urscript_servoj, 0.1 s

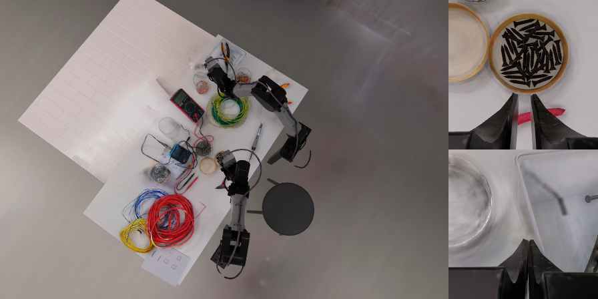R joints -1 133 78 30 28 -6, 572 -408 30, 79 -49 -38, -40 -87 30, 0. L joints -65 93 47 -3 -29 -28, 221 -1 67, 68 -31 -66, -43 -90 -2, 11. Camera 146 136 1351, 10 -15 -98, -83 -56 0
servoj([-0.0227, 2.3220, 1.3562, 0.5257, 0.4899, -0.1087]) # right
rq_move(255) # right
servoj([-1.1274, 1.6153, 0.8244, -0.0604, -0.5077, -0.4868]) # left
rq_move(223) # left

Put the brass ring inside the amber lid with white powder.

servoj([-0.0281, 2.3472, 1.3382, 0.5424, 0.4860, -0.1359]) # right
rq_move(226) # left
